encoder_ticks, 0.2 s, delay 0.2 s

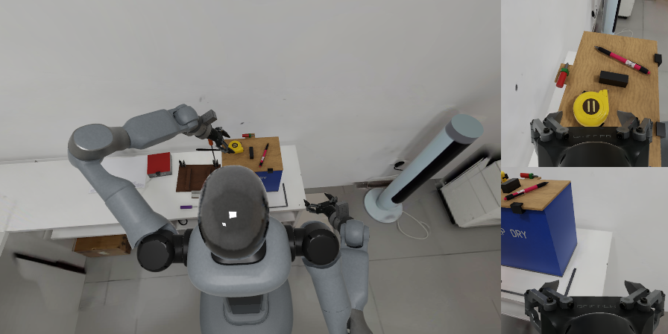R joints -121 73 71 134 20 -33 -38, 291 -334 199, 76 24 -60, 27 -96 -5, 102. L joints 129 52 -75 -93 -85 23 31, 525 32 297, 15 -56 -82, -97 -24 -1, 88. Camera -182 -24 1323, 49 -2 -87, -4 -100 0
667,2884,2851,3578,2280,1671,1611,102,3517,2643,1195,986,1082,2311,2406,88

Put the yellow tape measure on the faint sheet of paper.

667,2884,2851,3578,2280,1671,1611,102,3526,2669,1216,991,1060,2286,2385,87
